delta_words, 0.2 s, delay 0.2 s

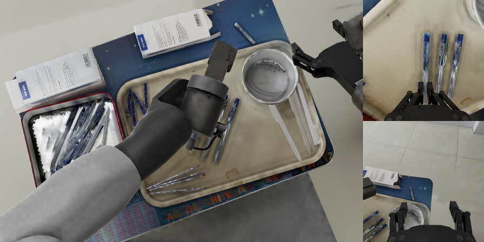R 224 947 286, -38 57 73, 88 -3 48, 72. L 35 1126 163, 2 100 2, 94 -1 -35, 6. Camera 1151, 0 99 15, 100 0 0

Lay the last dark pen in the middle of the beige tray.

L left 2 down 10 tipleft 1 open 15
